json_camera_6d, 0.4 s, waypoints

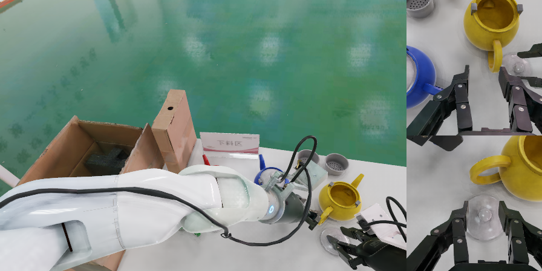R 346 257 634, -19 9 98, 90 -39 21, 40. L 271 185 632, 65 24 72, 54 52 -66, 39. Camera 734, -13 -65 -75
{"right": {"position": [0.346, 0.257, 0.634], "rotation": [-0.400, -0.916, 0.008, 0.897, -0.390, 0.207], "gripper": 0.040}, "left": {"position": [0.271, 0.185, 0.632], "rotation": [0.531, -0.822, -0.208, 0.542, 0.518, -0.662], "gripper": 0.039}}

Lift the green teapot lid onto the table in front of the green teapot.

{"right": {"position": [0.244, 0.251, 0.613], "rotation": [-0.429, -0.901, -0.057, 0.831, -0.419, 0.367], "gripper": 0.040}, "left": {"position": [0.160, 0.159, 0.639], "rotation": [0.657, -0.728, -0.196, 0.427, 0.574, -0.699], "gripper": 0.040}}
